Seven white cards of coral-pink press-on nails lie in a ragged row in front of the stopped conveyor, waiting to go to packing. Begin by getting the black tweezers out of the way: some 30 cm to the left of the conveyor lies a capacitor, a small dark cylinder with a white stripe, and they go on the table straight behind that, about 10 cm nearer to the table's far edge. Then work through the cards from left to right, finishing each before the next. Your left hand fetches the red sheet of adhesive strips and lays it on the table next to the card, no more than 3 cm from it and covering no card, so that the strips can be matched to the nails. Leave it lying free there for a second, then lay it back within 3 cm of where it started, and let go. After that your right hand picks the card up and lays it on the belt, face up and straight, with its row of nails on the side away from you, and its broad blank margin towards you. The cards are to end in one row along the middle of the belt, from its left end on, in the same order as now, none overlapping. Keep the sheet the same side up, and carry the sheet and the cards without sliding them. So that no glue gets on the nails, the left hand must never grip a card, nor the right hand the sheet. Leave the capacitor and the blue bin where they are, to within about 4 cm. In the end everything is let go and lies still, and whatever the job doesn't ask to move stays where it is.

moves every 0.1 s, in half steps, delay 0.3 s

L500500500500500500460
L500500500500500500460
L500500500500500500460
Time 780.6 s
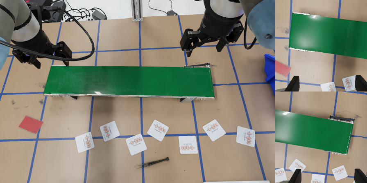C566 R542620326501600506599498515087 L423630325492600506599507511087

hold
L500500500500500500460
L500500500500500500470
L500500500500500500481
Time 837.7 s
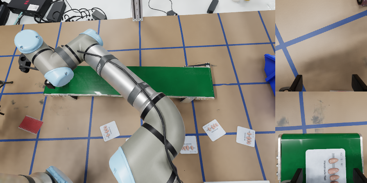C566 R395686345481597514506487599083 L332694292500600500533500594079

R500472500
R500486500
R500494500
hold
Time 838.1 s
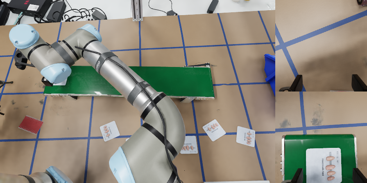C566 R395680345480597514506486599082 L332694292500600500533500594079

hold
hold
hold
R512494502498500498500
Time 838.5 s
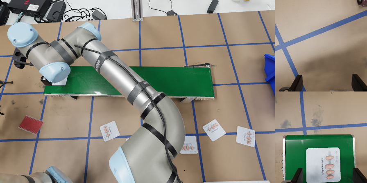C566 R395679345481597514506487599082 L332694292500600500533500594079

R544474506496500494500
R594448510492500488500
R650418507488498482500
R700398499484498476500
R734388483480498474500
R690412481484498478500
R690418467484498480500
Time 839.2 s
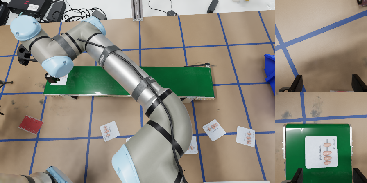C566 R407673346486598510505490599082 L332694292500600500533500594079

R672430459486498482500
R646444462488498486500
R604458470492498490500
R566474480494500494500
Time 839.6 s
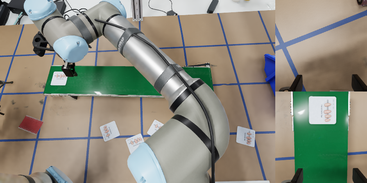C566 R431662343495600503503497600082 L332694292500600500533500594079

R536484488
R518490494
R510494498
R504496498
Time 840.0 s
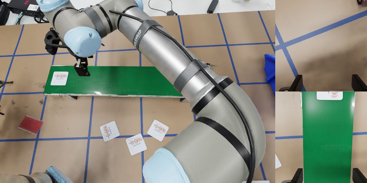C566 R443658340499600499503501600082 L332694292500600500533500594079

R502496500
hold
hold
hold
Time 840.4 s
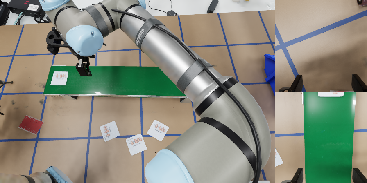C566 R444657339500600499503501600082 L332694292500600500533500594079

hold
L562512510
L680534511
L736546507
L708540503
L648528498
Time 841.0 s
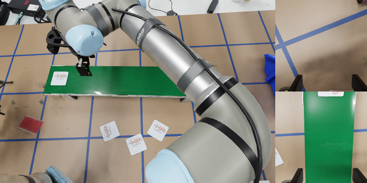C566 R444657339500600499503501600082 L336695293500600500533500594079

L584516496
L542506496
L518502498
hold
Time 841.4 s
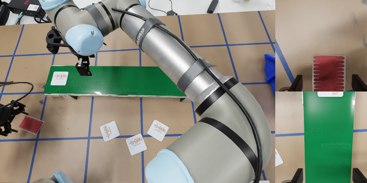C566 R444657339500600499503501600082 L359699293500600500533500594079

L488498502
L484496502
L484496502
L484498502
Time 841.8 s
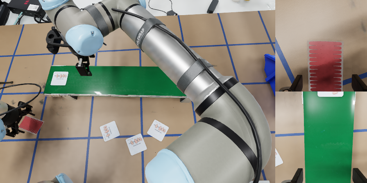C566 R444657339500600499503501600082 L364700293500600500533500594079

L490500502
L496500500
hold
hold
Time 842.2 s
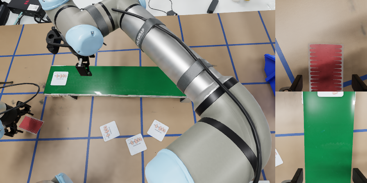C566 R444657339500600499503501600082 L362700293500600500533500594079

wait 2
L504516500
L504546500
L502560500
L502554500
L500538500
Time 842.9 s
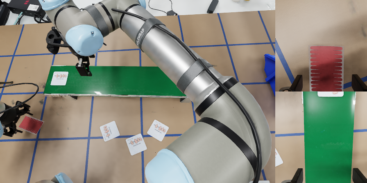C566 R444657339500600499503501600082 L361700293500600500533500594079

L500522500
L500512500
L500506500
hold
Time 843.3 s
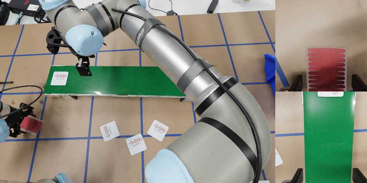C566 R444657339500600499503501600082 L362706293500600500533500594079

hold
hold
hold
L500500498500502500471
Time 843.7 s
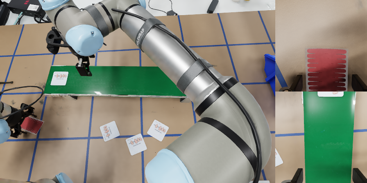C566 R444657339500600499503501600082 L362707293500600500533500594079

L500500498500502500471
L500500500500502500471
hold
L500498500500500500486
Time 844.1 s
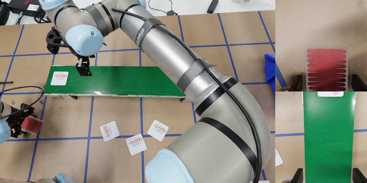C566 R444657339500600499503501600082 L362707293500600500533500594079

L500500500500500500491
L500500500500500500491
L500500500500500500491
L500488500
